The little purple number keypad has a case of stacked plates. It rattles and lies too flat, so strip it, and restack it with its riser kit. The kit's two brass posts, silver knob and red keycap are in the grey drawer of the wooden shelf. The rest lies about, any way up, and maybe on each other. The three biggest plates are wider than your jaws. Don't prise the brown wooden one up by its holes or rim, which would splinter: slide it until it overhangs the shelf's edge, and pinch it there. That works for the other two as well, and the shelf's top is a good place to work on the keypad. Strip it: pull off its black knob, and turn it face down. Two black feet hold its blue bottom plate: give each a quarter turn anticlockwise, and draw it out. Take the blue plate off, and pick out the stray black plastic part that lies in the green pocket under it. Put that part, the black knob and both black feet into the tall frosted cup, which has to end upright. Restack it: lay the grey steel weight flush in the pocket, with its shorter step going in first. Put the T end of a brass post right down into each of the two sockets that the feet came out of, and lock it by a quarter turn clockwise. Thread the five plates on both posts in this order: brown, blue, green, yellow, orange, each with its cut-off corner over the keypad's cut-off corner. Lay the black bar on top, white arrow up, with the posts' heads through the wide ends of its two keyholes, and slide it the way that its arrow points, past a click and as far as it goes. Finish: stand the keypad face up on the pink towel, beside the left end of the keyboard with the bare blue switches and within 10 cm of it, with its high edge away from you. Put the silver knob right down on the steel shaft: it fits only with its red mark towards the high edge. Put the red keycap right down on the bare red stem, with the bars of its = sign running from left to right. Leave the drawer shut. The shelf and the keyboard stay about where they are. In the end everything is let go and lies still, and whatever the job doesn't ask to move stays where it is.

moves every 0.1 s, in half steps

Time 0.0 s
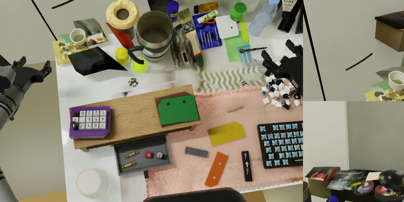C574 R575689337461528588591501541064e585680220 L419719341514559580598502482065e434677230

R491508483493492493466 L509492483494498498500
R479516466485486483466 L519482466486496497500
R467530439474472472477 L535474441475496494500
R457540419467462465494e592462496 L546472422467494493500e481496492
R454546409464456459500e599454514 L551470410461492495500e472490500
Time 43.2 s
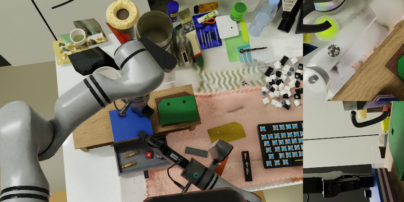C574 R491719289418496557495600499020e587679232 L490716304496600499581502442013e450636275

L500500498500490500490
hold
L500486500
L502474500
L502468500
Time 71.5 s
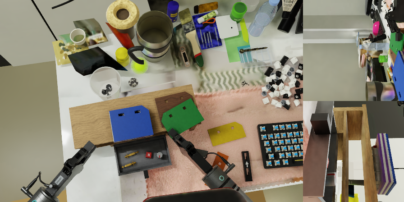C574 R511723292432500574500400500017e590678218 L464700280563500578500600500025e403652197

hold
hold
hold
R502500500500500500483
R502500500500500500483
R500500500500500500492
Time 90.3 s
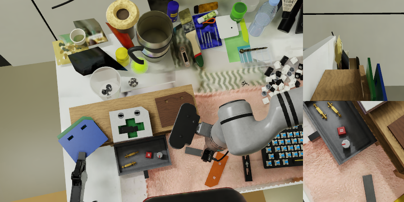C574 R535722281500600502534498594033e583619290 L454721278508501600500400501004e428676217

R547544480496474500500 L500516500
R531534485498484500500e535542485 L500504500
R512518495500492500500e521534490
R506508496
R496500500
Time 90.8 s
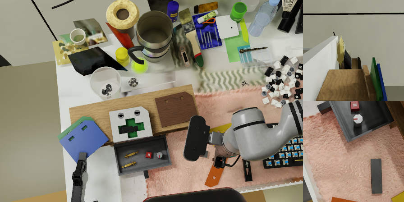C574 R543729278500600500521500598033e590625288 L454723278508501600500400501004e430677216

hold
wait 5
R500478506502500502500 L500500500500500500514
R501458512504500502500 L500500500500500500512
R506430526510500501500 L499500486500500500509
R509408533514498503500 L498500472
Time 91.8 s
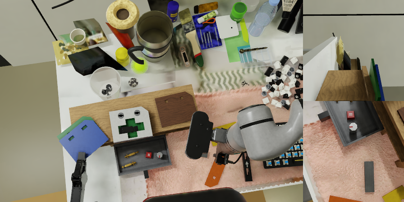C574 R542719281498600504520496598033e592618287 L453723277507500600501400500014e430677215

R512396545518498505500 L499500462
R514394553520498504500e542424470 L501496460
R515400563527498506500e545434464 L480498474496500502500
R518408567529498506500 L458502483490502505500
R519444561527496506500 L424512506483506511500
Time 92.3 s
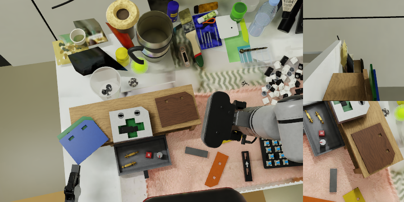C574 R545694295492596525518476596033e601601280 L448723270508506599502400506014e427675215

R515474557525498506500 L406520526479508514500
R510494527512500503500 L395526539477506516500
R503498508 L395528541475504516500
L397526545475504516500
L398524549475502516500
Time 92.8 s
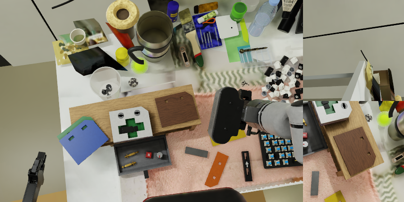C574 R546692300490594533518469593033e605600277 L422730279510528595514405527014e410662228

L398520551475498516500
L398516553475498516500
L400508556473496514500
L401502560473492514500
L403492568473488512500
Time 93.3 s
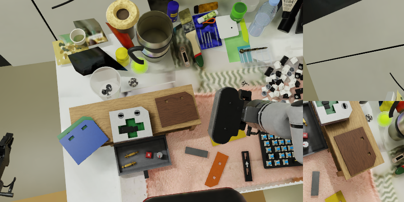C574 R546692300490594533518469593033e605600277 L397734293501552586521416550014e405643243

L408486572473486510500
L424468580468480505500
L441454585462474501500
L499436582461474495500
L548428568463474489500
